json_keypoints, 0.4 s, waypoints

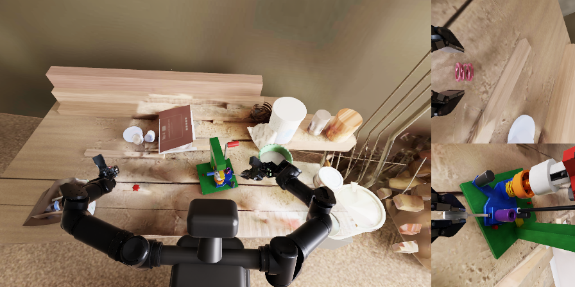R 501 -177 43, 13 70 -70, 98 -18 0, 12. L 494 623 44, 59 39 -71, 55 -83 0, 63. Camera -110 -7 1276, 56 0 -83, 4 -100 2
{"right": {"points": [485.7, -261.2, 127.2, 485.3, -173.9, 43.3, 516.8, -179.7, 43.2]}, "left": {"points": [423.9, 576.1, 128.8, 517.3, 588.8, 43.8, 471.6, 657.5, 43.8]}}

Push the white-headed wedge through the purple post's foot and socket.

{"right": {"points": [486.7, -259.0, 127.3, 492.1, -172.7, 43.4, 511.8, -176.3, 43.3]}, "left": {"points": [426.1, 577.6, 126.6, 519.6, 590.3, 41.8, 474.1, 658.5, 41.5]}}
